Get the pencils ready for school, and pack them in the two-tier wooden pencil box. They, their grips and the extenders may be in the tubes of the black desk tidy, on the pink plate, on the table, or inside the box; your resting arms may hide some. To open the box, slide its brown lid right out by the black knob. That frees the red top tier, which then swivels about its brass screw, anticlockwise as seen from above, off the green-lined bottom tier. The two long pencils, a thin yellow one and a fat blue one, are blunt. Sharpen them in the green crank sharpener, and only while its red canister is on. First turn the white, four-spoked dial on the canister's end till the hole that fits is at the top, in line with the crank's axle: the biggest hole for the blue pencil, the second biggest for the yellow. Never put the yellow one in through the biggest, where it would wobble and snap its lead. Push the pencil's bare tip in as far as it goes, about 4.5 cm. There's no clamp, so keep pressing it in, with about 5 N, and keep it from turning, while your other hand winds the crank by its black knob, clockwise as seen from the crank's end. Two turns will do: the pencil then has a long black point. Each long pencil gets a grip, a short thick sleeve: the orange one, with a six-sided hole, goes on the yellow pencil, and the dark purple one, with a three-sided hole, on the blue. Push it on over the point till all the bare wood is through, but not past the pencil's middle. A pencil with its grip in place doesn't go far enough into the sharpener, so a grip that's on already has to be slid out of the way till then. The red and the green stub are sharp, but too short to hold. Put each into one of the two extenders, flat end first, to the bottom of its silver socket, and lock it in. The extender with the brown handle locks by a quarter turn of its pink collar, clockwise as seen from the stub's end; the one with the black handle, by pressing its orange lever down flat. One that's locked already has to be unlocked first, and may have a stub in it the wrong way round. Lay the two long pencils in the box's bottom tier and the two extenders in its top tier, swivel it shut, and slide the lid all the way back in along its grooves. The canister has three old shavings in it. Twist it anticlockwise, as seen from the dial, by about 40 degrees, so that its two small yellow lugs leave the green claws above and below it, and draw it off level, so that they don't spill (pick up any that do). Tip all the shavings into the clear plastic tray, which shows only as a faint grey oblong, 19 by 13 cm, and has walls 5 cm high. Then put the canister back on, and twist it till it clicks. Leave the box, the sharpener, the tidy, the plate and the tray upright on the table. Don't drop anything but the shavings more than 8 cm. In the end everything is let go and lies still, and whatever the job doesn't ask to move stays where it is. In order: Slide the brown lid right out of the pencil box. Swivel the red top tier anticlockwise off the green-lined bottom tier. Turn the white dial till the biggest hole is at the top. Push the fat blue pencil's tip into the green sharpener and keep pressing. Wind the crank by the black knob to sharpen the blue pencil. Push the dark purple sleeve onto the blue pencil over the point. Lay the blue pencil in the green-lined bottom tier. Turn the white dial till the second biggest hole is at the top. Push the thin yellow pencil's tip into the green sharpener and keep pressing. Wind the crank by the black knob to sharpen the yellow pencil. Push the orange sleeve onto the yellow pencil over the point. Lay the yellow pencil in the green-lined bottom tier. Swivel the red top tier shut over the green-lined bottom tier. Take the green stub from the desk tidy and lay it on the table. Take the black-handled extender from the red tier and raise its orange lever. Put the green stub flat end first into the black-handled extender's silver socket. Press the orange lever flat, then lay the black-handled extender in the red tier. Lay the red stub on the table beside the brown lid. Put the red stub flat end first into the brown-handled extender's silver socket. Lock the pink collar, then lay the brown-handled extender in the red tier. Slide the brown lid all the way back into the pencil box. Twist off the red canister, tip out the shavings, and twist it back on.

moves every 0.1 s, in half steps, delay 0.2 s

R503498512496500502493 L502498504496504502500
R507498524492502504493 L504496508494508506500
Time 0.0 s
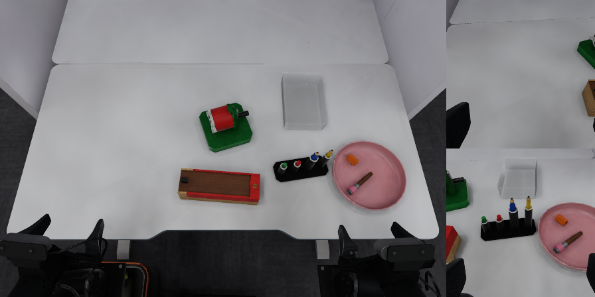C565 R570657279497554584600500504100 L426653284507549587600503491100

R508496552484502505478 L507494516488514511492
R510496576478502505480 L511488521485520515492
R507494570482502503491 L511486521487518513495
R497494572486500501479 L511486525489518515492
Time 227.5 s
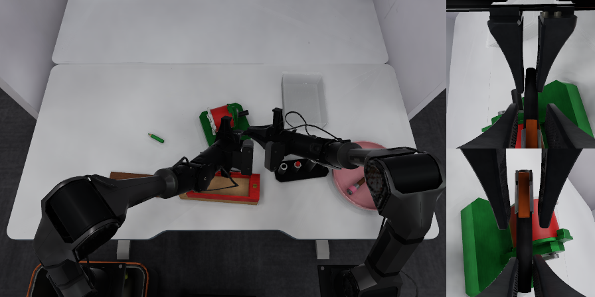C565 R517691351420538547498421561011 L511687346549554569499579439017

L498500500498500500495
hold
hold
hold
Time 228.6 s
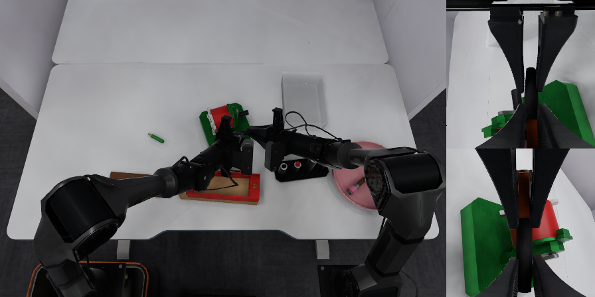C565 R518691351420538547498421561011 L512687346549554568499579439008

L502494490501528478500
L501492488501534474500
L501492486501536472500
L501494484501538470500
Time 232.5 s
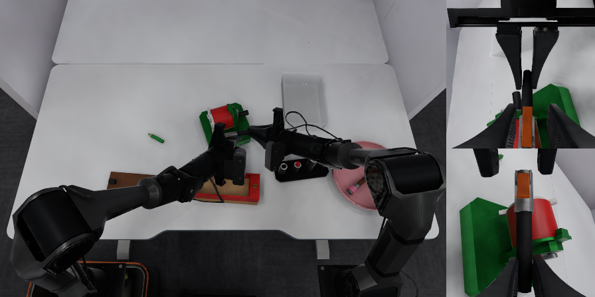C565 R518691351420538547498421561011 L509682339551552568500579439025

L500492496
L502488498
L502488498
L502488498
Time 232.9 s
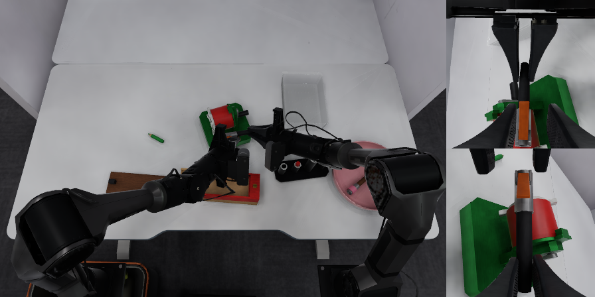C565 R518691351420538547498421561011 L508682338548554569500579438025

L502492498
L502494498
hold
hold
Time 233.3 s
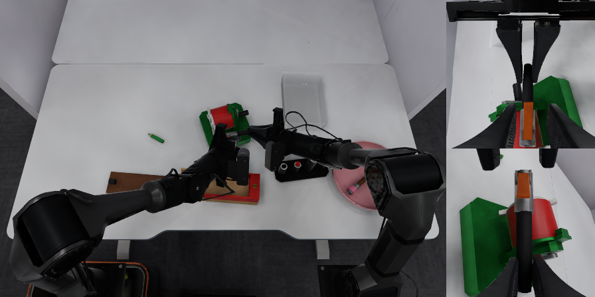C565 R518691351420538547498421561011 L508681338548553569499579439025

hold
hold
hold
hold
hold
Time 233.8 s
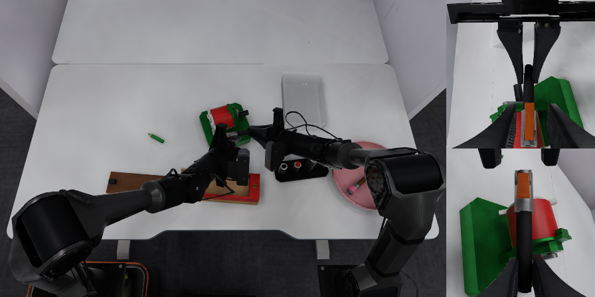C565 R518691351420538547498421561011 L508681338549553569499580439025

L502502506
L504504510500498500500
L507508516
L507516518498496500500
L505522518
L501520514
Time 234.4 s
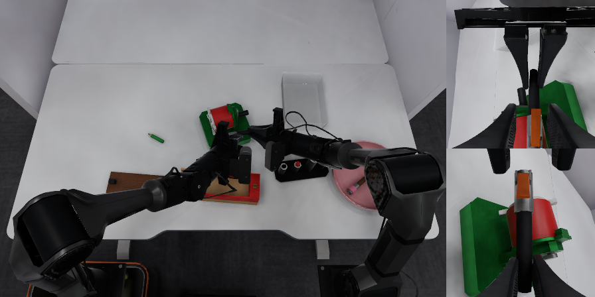C565 R518691351420538547498421561011 L510680339549552569500580440025

L499520514
L501520516
L501520516
L499518514
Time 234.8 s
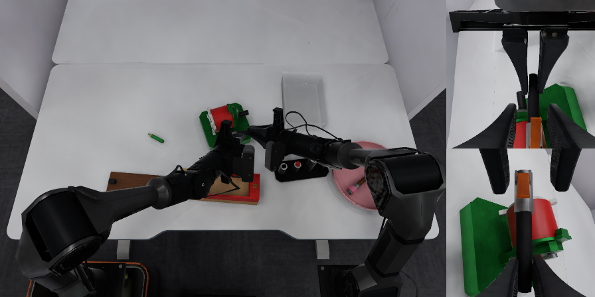C565 R518691351420538547498421561011 L512681340549553569500580440025

L497518512
L494516510
L494516508
L494514506498498500494
